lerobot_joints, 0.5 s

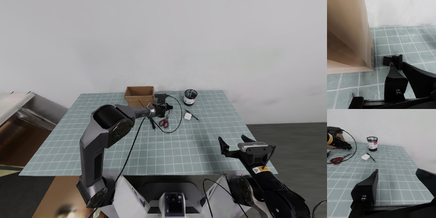R joints -2 1 1 8 25 -12, 175 -287 125, 93 1 -37, 5 -100 8, 100. L joints -38 124 -77 78 26 -102, 467 41 21, 71 -4 -70, -6 -100 0, 26. Camera 19 30 564, 61 1 -79, 0 -100 -2
{"right_j1.pos": -1.9, "right_j2.pos": 0.7, "right_j3.pos": 0.6, "right_j4.pos": 8.2, "right_j5.pos": 24.6, "right_j6.pos": -11.7, "right_grip.pos": 100, "left_j1.pos": -37.7, "left_j2.pos": 123.7, "left_j3.pos": -77.1, "left_j4.pos": 77.5, "left_j5.pos": 26.0, "left_j6.pos": -101.5, "left_grip.pos": 26}

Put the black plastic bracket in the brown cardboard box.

{"right_j1.pos": -1.9, "right_j2.pos": 0.7, "right_j3.pos": 0.6, "right_j4.pos": 8.2, "right_j5.pos": 24.6, "right_j6.pos": -11.7, "right_grip.pos": 100, "left_j1.pos": -38.8, "left_j2.pos": 117.1, "left_j3.pos": -76.0, "left_j4.pos": 67.3, "left_j5.pos": 28.5, "left_j6.pos": -91.0, "left_grip.pos": 0}
